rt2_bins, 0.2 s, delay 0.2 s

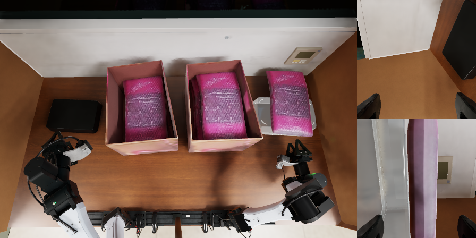R 327 -552 121, 100 8 -1, 1 -2 100, 62. L 302 416 346, 85 31 -41, -39 -15 -91, 62. Camera 127 -2 1064, 33 0 -94, -1 -100 0

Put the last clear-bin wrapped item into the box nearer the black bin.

0 140 124 129 127 127 124 88 128 128 128 128 128 128 89
